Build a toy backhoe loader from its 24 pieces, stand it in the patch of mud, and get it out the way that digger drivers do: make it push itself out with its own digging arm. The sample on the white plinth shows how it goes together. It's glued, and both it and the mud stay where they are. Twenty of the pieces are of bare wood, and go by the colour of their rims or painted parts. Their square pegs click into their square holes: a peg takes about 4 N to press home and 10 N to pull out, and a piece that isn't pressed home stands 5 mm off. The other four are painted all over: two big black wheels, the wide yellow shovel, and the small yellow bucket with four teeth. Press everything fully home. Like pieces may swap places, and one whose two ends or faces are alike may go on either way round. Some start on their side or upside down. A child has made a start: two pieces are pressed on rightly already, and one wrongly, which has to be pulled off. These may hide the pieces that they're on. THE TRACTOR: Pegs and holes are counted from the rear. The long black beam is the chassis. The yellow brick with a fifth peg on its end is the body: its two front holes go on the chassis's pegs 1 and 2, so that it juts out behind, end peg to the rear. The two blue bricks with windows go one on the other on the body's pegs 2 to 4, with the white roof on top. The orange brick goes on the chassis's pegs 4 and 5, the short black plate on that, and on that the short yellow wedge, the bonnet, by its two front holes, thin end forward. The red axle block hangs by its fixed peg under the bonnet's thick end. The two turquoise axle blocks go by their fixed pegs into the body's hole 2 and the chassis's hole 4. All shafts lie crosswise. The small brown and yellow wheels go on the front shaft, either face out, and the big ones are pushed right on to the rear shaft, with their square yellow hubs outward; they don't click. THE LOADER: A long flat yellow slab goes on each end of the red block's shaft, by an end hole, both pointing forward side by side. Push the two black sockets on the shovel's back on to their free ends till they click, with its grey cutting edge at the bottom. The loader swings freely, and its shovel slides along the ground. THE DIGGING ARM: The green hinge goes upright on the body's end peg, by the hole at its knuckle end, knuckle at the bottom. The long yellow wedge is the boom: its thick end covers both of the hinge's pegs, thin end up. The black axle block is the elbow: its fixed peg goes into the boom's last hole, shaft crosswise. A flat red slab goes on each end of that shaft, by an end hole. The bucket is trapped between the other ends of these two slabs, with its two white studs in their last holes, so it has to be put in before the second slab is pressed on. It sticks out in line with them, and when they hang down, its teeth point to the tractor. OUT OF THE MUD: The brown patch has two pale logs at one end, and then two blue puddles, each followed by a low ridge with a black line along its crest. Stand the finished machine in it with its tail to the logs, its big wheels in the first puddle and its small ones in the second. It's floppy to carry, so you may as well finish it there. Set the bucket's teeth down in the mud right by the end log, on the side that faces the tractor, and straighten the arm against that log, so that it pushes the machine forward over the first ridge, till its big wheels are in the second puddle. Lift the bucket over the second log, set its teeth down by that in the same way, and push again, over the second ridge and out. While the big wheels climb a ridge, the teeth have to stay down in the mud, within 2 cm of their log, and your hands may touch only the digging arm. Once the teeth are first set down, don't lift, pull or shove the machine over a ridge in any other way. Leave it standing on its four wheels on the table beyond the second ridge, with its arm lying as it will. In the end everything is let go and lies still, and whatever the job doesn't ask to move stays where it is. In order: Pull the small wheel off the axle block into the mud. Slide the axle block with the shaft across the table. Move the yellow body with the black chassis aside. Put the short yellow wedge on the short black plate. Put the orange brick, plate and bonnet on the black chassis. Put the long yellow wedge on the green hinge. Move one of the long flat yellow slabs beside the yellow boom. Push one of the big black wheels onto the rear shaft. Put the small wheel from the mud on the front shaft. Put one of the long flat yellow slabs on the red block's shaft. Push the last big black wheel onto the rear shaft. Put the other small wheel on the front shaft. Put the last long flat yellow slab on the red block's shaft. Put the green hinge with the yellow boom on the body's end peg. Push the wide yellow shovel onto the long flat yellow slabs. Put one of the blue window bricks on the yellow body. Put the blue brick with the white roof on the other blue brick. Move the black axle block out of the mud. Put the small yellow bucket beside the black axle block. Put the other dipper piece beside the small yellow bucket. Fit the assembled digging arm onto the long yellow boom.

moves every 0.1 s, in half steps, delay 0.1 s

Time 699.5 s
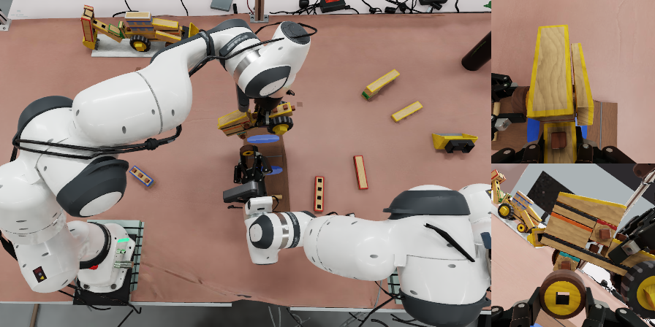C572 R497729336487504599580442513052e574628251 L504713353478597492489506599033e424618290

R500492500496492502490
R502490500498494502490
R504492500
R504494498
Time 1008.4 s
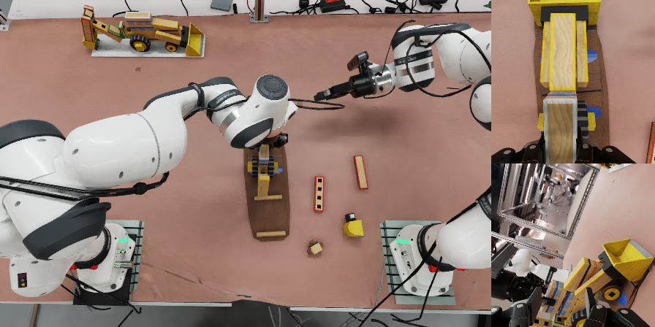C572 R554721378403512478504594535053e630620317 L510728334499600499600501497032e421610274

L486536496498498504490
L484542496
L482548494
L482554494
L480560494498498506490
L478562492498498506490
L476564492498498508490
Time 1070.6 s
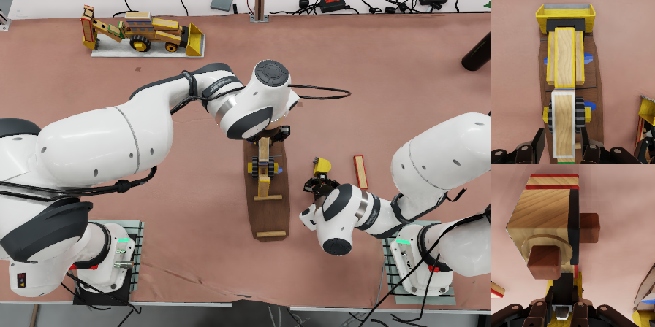C572 R562757319510571570401501514023e611605287 L510716334500600499600500498044e416607273

hold
R500504496
R500508496
R500512496
R500514494
R500516494498502500490
R500516494
R500516494
R500516494
R500516494
R498516494
R498514496
R496512498
R494508500
R492504502500500502490
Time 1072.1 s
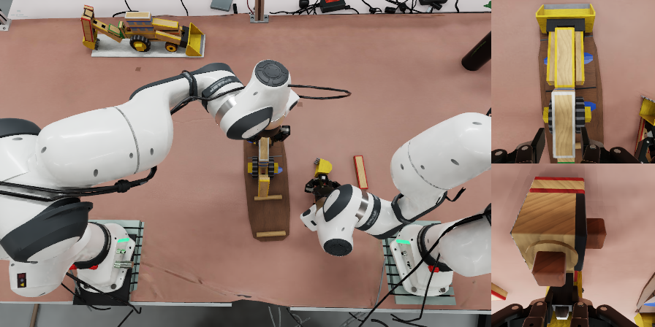C572 R563757318511571570401501514023e611606287 L510716334500600499600500498044e416607273

R492504502
R492502502
R492502502
R492502502
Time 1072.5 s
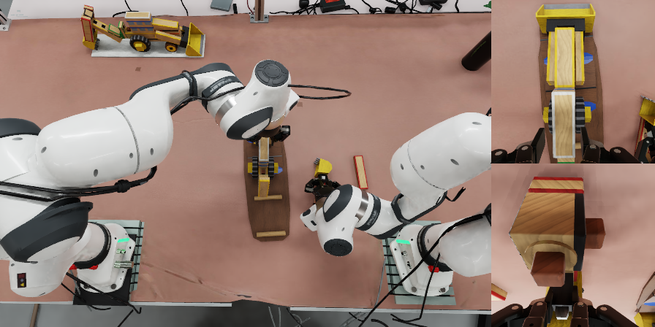C572 R563757318510571570401500514023e611606287 L510716334500600499600500498044e416607273

R492502502
R492502502
R494502502
R494502502
R494502502
R496502502
hold
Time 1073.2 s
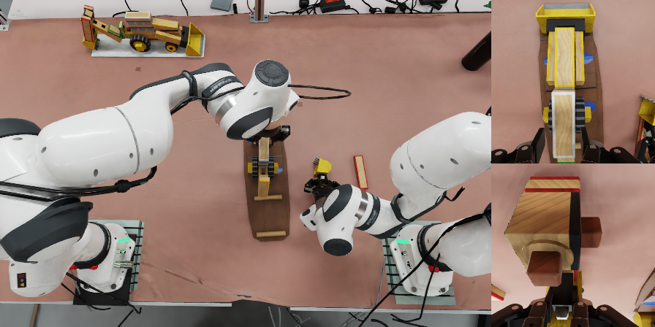C572 R562757318510571570401500514023e611606288 L510716334500600499600500498044e416607273

hold
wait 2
R500500498500500500514
R500500496500500500512
R500500496500500500512
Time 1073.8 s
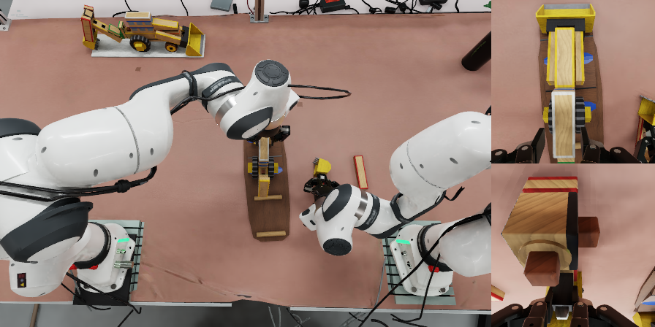C572 R562757318510571570401500514026e611606288 L510716334500600499600500498044e416607273

R500498496500500500505
R500490492
R500482488
R498466474
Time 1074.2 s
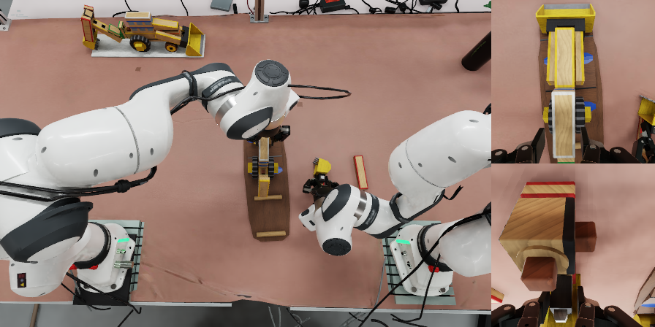C572 R561758318510572569401500514035e610606288 L510716334500600499600500498044e416607273

R498452460
R502442454
R504432458
R514424478506500496500
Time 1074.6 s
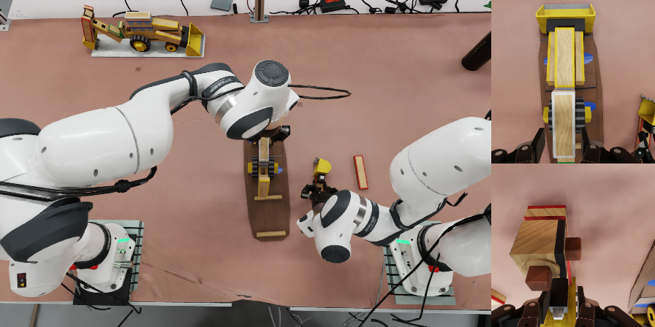C572 R559756311509573568401499515035e611605284 L510716334500600499600500498044e416607273

R524420496506502496500
R540422514506514498500
R554424529506524500500
R568430539506536502519
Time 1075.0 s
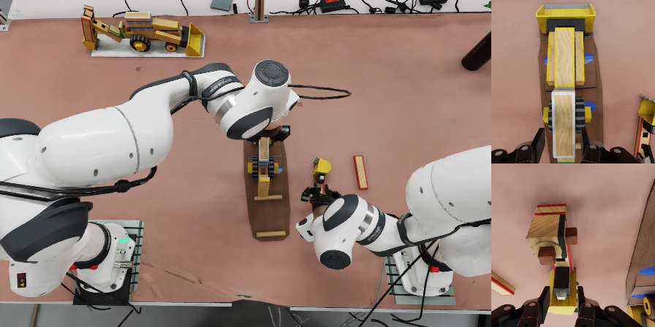C572 R559748308513574566402499519035e616600271 L510716334500600499600500498044e416607273

R576436541504544504519
R578444541502550506518
R576450539500552508506
R572458531500552508500
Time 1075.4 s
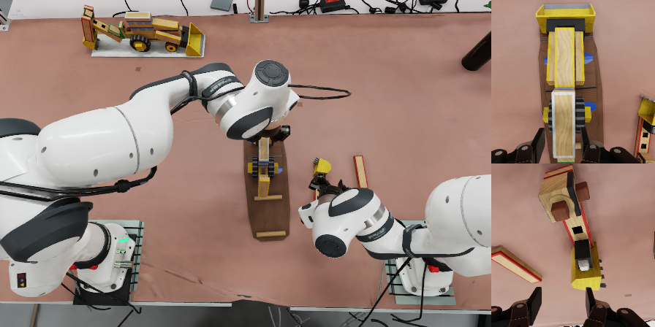C572 R568741313527573562409498542054e621597258 L510716334500600499600500498044e416607273

R570464525500552508500e530498452
R570468521500554506500e526498464
R568470515500554508500
R560472509500556508500
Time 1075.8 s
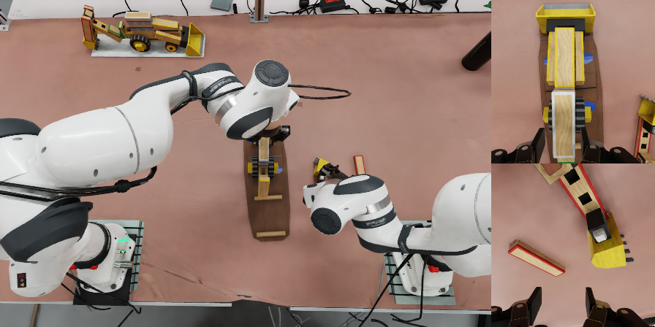C572 R578738317540575552424496565054e624597254 L510716334500600499600500498044e416607273

R554470507502558510500
R552470505502558510500
R550472504502558510500
R548474502504560510500e516498488
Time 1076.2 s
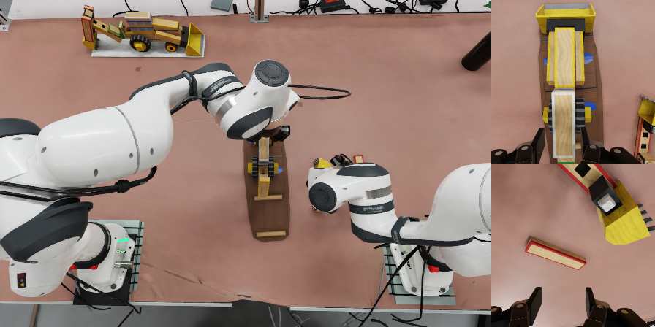C572 R586736318551577539445495583054e624597255 L510716334500600499600500498044e416607273

R544476500504560510500
R540478494502560510500
R534482488500560510500
R528486486500560510500
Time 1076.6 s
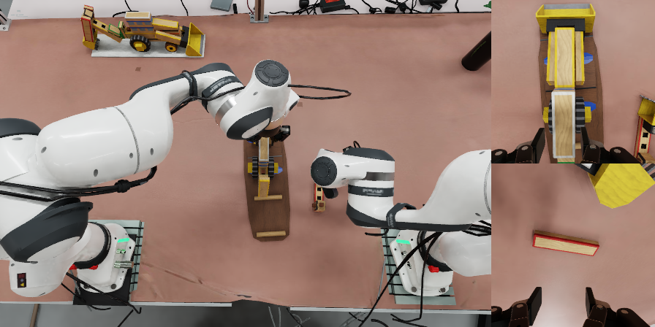C572 R593734320557578524471492595054e625596257 L510716334500600499600500498044e416607273

R524488486500560510500
R522492486500560510500
R518494484500562512500
R514496484498562512500
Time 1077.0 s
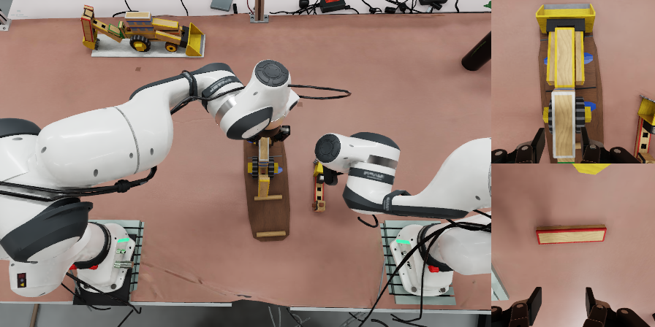C572 R597733319559580511495490599054e626596258 L510716334500600499600500498044e416607273

R510498484498562512500
R506500486498562510500
R502500486498562510500
R498502488496562510500
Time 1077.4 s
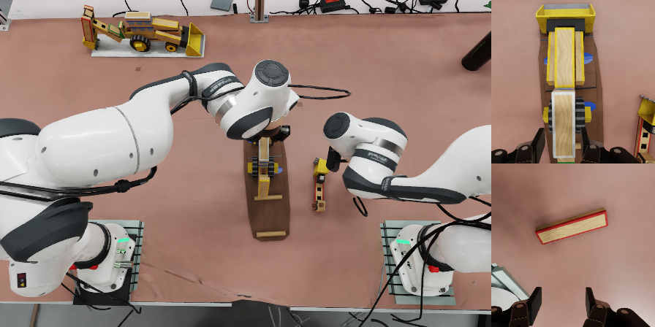C572 R601734318557582495524488596054e626596260 L510716334500600499600500498044e416607273

R494502488496562512500
R490504490496562512500
R488504492498562512500
R486504494498562510500
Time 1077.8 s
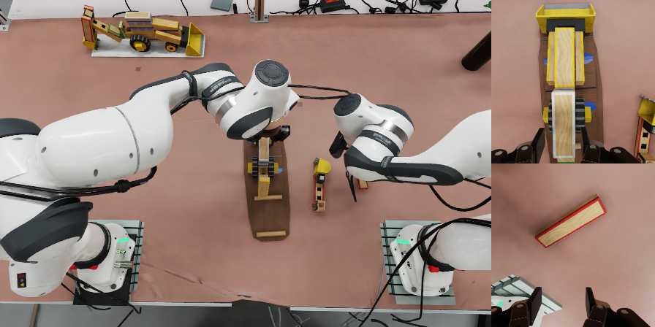C572 R603735318551584480551489585054e627596265 L510716334500600499600500498044e416607273

R482504496498562510500
R480504500498562512500
R478506504498562512500
R476508510498562512500
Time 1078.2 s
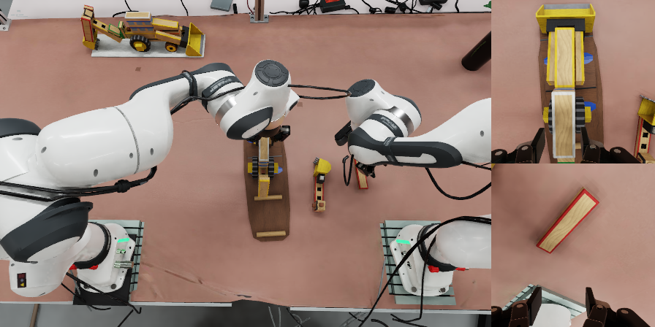C572 R604737318539585465576491564054e627597269 L510716334500600499600500498044e416607273

R474510514498562512500
R470516518500562514500
R468520522500562514500
R468524524502558514500
